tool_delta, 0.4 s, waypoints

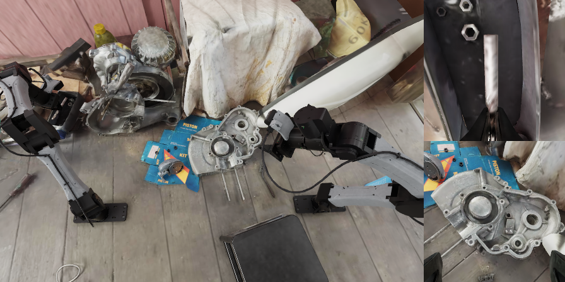R 184 634 329, -59 69 42, 46 -14 88, 85. L -673 845 577, 7 98 18, 98 -3 -21, 7. Camera 936, 1 90 44, 100 -1 0

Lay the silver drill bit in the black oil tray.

R500499500501500500499 L499501511499500500493
